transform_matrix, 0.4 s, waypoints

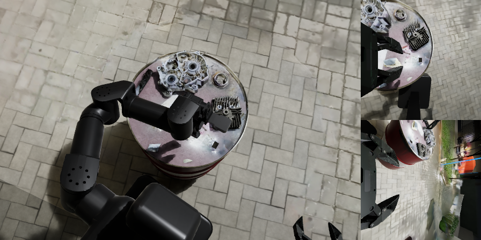R 379 -436 209, 75 33 -58, 40 -92 0, 95. L 422 84 148, 2 -18 -98, -100 -10 0, 46. Camera 140 -14 1320, 21 16 -96, 59 -81 0
right matrix: 0.528 0.399 0.750 0.379 0.230 -0.917 0.327 -0.436 0.818 0.000 -0.576 0.209; gripper: 0.095
left matrix: 0.095 -0.995 0.019 0.422 -0.980 -0.097 -0.176 0.084 0.177 -0.002 -0.984 0.148; gripper: 0.046

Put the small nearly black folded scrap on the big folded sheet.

left matrix: 0.093 -0.995 0.017 0.433 -0.981 -0.095 -0.170 -0.003 0.171 -0.001 -0.985 0.061; gripper: 0.045
